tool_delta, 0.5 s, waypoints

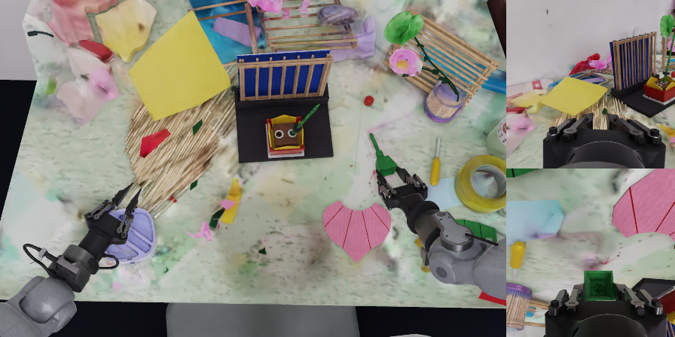R 302 1276 372, -22 64 74, -96 -1 -27, 42. L -243 1175 303, 44 29 85, 86 13 -49, 21. Camera 1326, 0 96 28, 100 0 0

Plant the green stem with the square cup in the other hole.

R401567429522523557487 L500500500500500500501
